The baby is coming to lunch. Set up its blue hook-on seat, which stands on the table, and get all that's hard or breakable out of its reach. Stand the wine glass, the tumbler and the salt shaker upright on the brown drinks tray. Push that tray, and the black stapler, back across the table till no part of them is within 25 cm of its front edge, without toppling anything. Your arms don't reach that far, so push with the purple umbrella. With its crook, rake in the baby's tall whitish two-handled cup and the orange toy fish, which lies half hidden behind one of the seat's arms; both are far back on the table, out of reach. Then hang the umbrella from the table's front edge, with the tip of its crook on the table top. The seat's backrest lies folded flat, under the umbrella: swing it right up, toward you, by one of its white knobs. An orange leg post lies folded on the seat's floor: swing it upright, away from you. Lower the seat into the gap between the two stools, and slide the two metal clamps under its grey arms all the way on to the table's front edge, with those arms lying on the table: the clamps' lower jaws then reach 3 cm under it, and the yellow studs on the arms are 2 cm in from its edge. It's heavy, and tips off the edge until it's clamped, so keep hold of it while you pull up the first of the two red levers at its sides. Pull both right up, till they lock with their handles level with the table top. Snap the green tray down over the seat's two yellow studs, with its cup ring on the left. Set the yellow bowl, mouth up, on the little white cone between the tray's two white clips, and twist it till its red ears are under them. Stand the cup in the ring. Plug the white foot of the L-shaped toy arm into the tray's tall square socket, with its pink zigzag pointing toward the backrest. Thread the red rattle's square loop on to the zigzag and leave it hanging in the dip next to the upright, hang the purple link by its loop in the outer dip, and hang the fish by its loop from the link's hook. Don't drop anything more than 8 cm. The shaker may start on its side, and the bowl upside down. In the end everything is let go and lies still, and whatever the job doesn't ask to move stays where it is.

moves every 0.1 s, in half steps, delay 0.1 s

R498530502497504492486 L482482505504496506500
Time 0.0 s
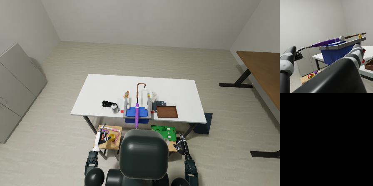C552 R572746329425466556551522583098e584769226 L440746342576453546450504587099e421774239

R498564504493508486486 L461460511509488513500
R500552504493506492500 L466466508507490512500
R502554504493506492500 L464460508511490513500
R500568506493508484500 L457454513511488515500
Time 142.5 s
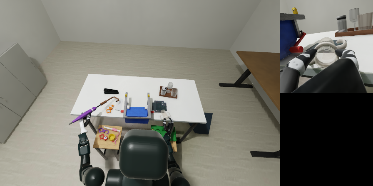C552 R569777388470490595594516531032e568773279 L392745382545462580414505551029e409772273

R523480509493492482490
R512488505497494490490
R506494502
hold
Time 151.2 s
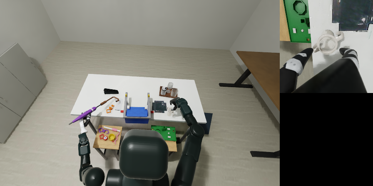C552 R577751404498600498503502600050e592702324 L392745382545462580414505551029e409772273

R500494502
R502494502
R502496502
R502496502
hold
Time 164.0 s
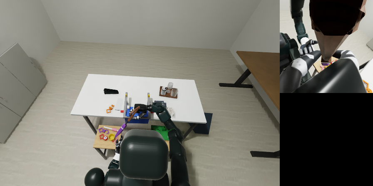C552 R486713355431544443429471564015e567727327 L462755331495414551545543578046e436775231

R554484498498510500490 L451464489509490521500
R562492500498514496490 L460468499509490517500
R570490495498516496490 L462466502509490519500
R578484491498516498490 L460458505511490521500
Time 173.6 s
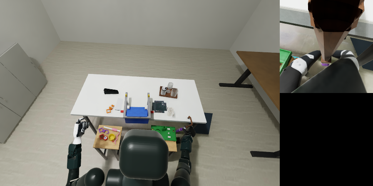C552 R623805382487558580598498518015e585765286 L410701337560423520460492591047e397764250

R500494504
R500496502
hold
hold
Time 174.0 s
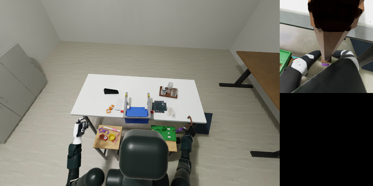C552 R623804383487558580598497518015e585765287 L410701337560423520460492591047e397764250

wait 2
R500512506
R499522510
R499520508
R497514508
R495514508
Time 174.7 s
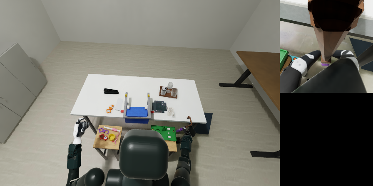C552 R623808383487558580598496519015e585763289 L410701337560423520460492591047e397764250

R497516508
R496512506
R496510504
R498512504
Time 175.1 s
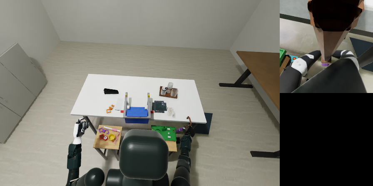C552 R623810384487558580598495519015e584762292 L410701337560423520460492591047e397764250

R500516502
R500510502
R498504500
R498504500
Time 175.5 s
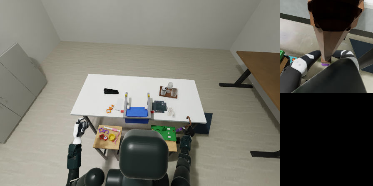C552 R623811385487558581598495519015e584760294 L410701337560423520460492591047e397764250

R500510496
R500506496
R498504498
R498508496
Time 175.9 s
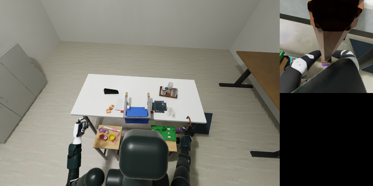C552 R623811385487557581598495519015e584760294 L410701337560423520460492591047e397764250

R500506496
R500504498
hold
R498502500500500502526
R500500500500500502526
R500500498498500500515
R500502498500500500505
hold
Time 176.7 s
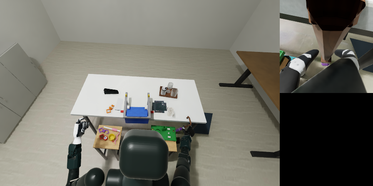C552 R623811385487558581598496519029e584760294 L410701337560423520460492591047e397764250

hold
hold
R501484486
R502474472498500500500
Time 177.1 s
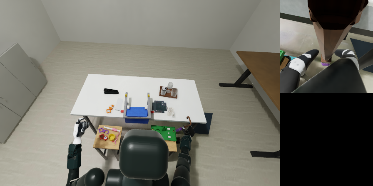C552 R623810385487557581598496519029e584761293 L410701337560423520460492591047e397764250

R507466455
R515466447
R515472449
R515476457
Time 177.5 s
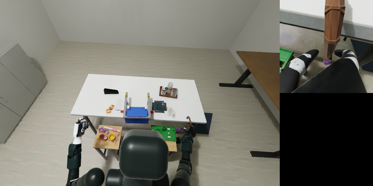C552 R623802380486557581598497519029e586766283 L410701337560423520460492591047e397764250

R508490473
R507502486e493506490
R504506494e492504499
R494506498
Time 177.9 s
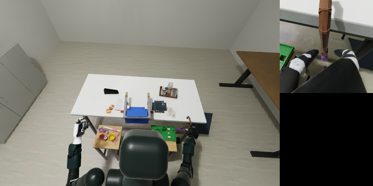C552 R626799376488558581598496518029e587767278 L410701337560423520460492591047e397764250

R492502501
R494504500
hold
hold
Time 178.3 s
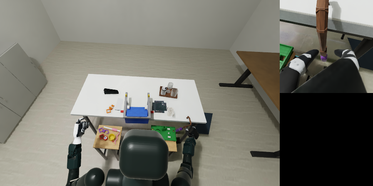C552 R626799376488558581598496518029e587768278 L410701337560423520460492591047e397764251

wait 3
R495490490501494490507 L511502517501494508491
R489482483501486482507 L524504534501488516491
R488476471500480474505 L533500548506484524500
R489474461500478470500 L538498556506482528500
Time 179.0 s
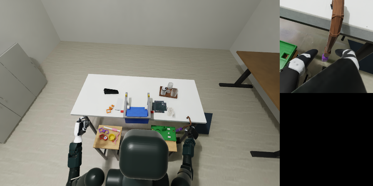C552 R623797374486558580596489525033e587769274 L413701342566429524454487588044e397765254

R495470458500478468500e516506441 L536498558508480528500
R493474458496476468500e516504445 L536500558508482530500
R486474465496476470500 L534502556506482532500
R488472469498476470500 L531504552506482532500
